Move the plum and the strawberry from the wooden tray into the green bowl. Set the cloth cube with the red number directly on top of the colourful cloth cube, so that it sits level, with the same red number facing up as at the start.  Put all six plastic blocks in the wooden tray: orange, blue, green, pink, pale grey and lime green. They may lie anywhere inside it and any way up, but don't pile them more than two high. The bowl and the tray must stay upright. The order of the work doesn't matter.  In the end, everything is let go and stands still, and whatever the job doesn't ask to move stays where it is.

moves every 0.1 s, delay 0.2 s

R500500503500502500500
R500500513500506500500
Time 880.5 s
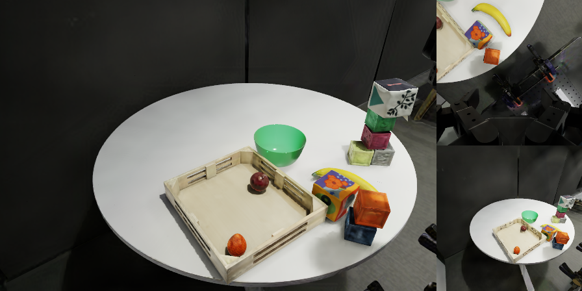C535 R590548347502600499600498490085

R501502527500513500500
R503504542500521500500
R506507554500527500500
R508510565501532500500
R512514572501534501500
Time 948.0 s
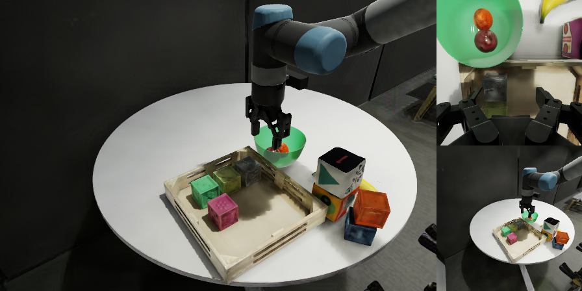C535 R526604400500600499554500416071

R552479468501523500500
R563479458501528500500
R569482448501531500500
R569488441500533500500
R566494438500533500500
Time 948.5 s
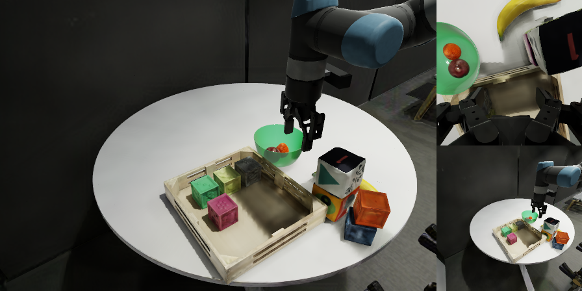C535 R546597387500600500526500404071

R558501439500531501500
R548505445501526501500
R536507456501521500500
R522506472500513500500
R509504488500506500500
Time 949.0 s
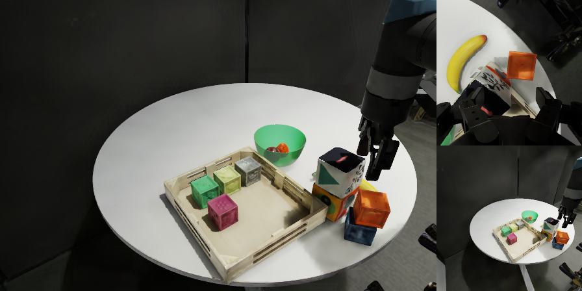C535 R572596360500600500479500402071

R502502497
hold
hold
hold
R500507500499500500494
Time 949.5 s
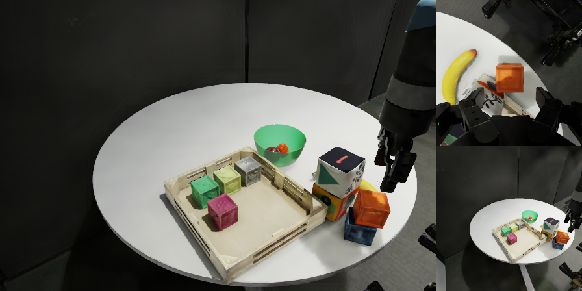C535 R576597355500600501471500404071

R500513500499500500494
R500517500500500500495
R500517499
R500517499
R500517499
R500517500499499500500
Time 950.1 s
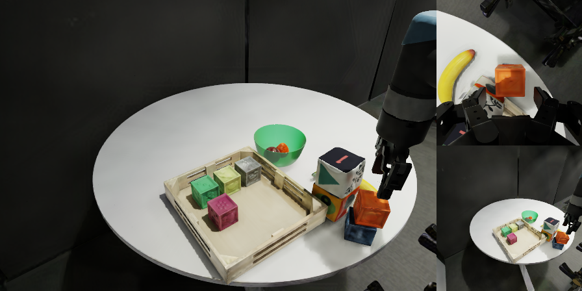C535 R576601355500600501471501404066

R500517500
R500517499
R500518499
R500518499
R500518499
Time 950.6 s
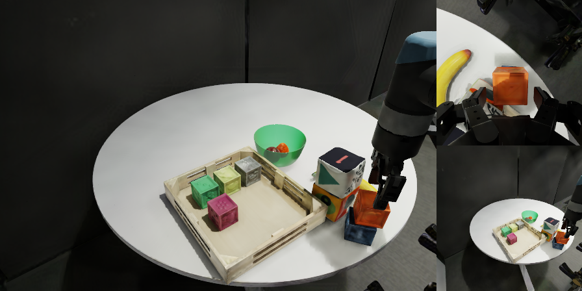C535 R576609355500600500472500404066

R500517499
R500517499
R500514499
R500510499
R500507499
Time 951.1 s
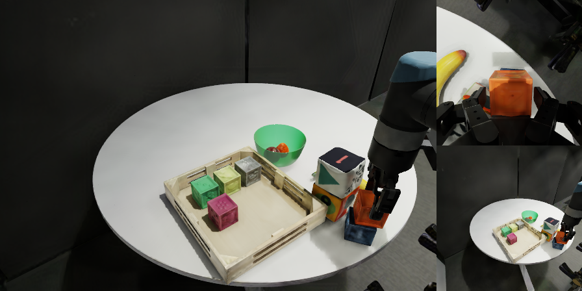C535 R576617355500600500472500404066

R500505499500500500460
R500503499500500500460
R500501500500500500460
R500501499500500500460
R500501499500500500460
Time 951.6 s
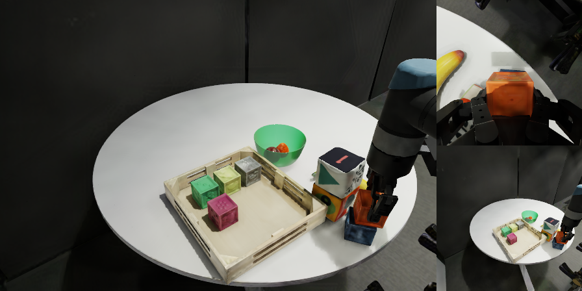C535 R576619355499600500472500404051

R500501500500500500460
R500486500499500500460
R499472500
R497451500
R495441501
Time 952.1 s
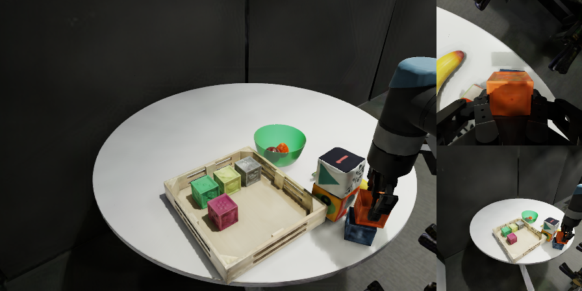C535 R576616355499600500472500404045

R489433500
R485434500
R477436499
R472438499
R461444498
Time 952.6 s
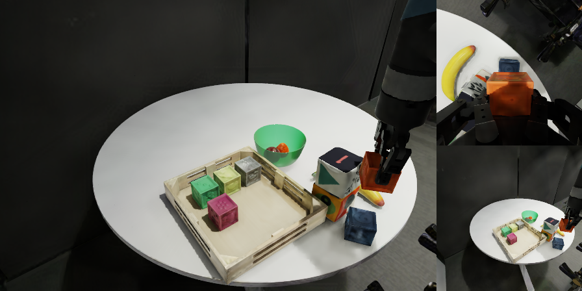C535 R572590354500600499472499404045

R455449498
R469470498
R487487499
hold
hold
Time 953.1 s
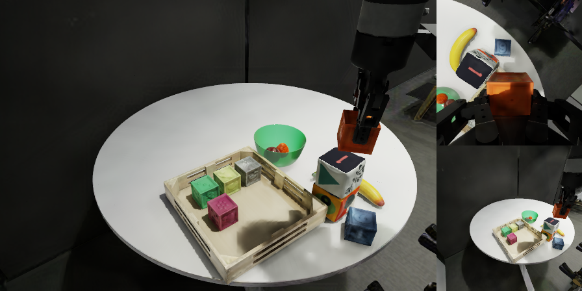C535 R558569354499600500472499404045

hold
R497503503501497500490
R491512509500492500490
R483526518500485500490
R475540525500478500490
R470552528500473500490
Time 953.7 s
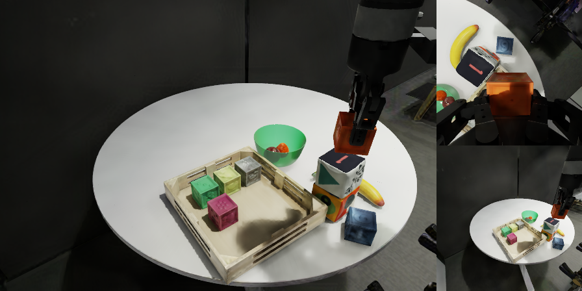C535 R556572356499600500478500403045

R467562528500469500490
R467568526500468500490
R469571522500467500490
R472569516500470500490
R477562511500473500490
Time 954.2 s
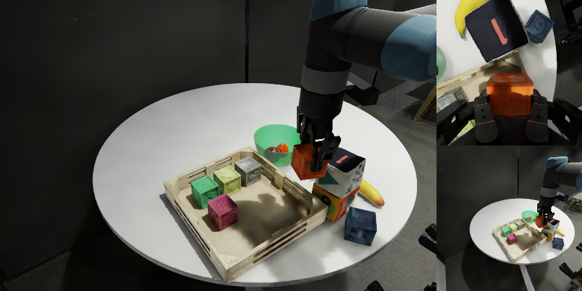C535 R543598368499600500522500402045

R483549506500479500490
R490531503500487500490
R495514501500494500490
R498504501
hold
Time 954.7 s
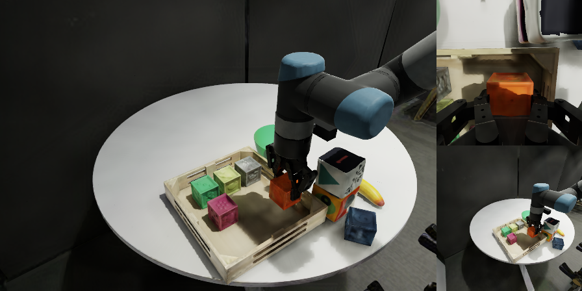C535 R535620372500600499553500415045

hold
hold
R499506500
R499511500
R499516500
R500517499
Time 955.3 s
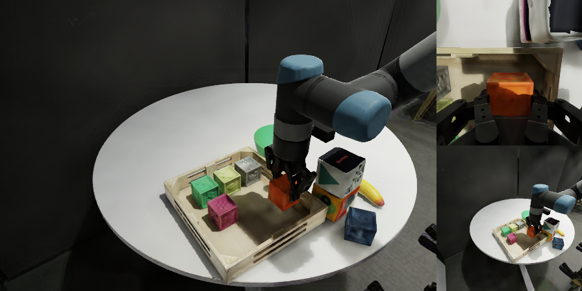C535 R534622372499600500554500416045

R501517499
R501516498
R501513498
R501510498
R501505498500501500521
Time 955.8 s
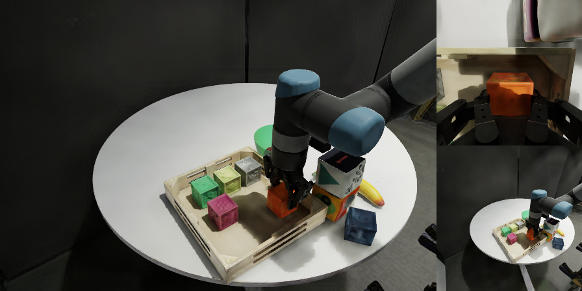C535 R534628373499600500554500416045

R501502498500501499521
R501501498500500499521
R501500499500500500517
R501487499
R501472500
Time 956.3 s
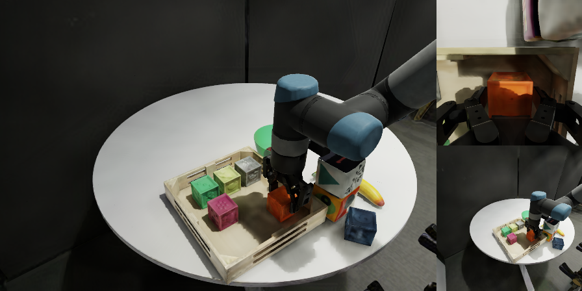C535 R534630372500600500554500416064

R503458499
R504454499
R511453497
R516454496
R524458492500500500512
